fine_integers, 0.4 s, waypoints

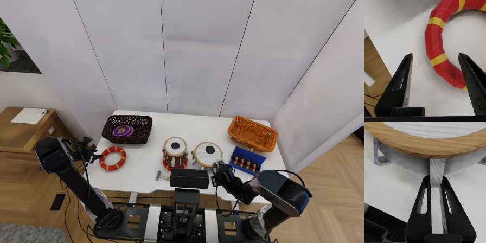R 234 -164 91, 65 27 -71, 40 -92 1, 12. L 319 516 67, 57 -34 -75, -51 -86 1, 56. Camera -130 13 928, 65 2 -76, 6 -100 2
23407,-16395,9104,-27186,-5793,-11206,1214,31909,51579,6728,26723,-7201,10109,5613

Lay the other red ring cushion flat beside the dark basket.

25487,-20207,9077,-24653,-10270,-10183,0,31509,51931,6776,26656,-7127,10335,5518
